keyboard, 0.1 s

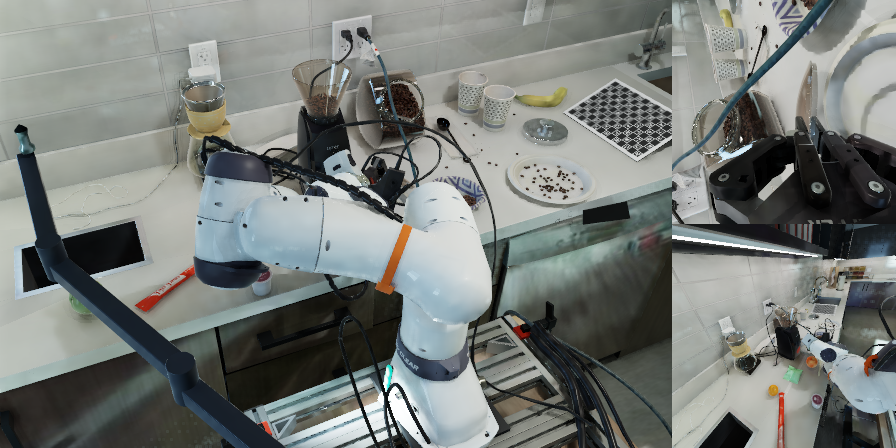R 117 900 1274, 46 39 80, -26 92 -30, 11. Camera 966, 0 64 77, 100 0 0

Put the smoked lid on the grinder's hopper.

> r2 i1 j1 x10
